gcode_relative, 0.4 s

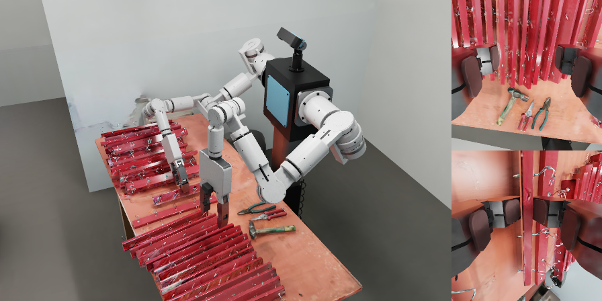R 541 0 31, -9 67 -74, -4 74 67, 18. L 512 351 174, 4 3 -100, 26 -97 -2, 102. Camera 871 1474 1298, -28 -78 -56, -94 34 0

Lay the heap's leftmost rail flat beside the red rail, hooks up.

T1 G91 G1 X3.7 Y-5.4 Z-3.6 A-0.1 B0.0 C0.3 S17.9
T2 G91 G1 X0.0 Y0.0 Z0.0 A0.0 B0.0 C0.0 S101.2
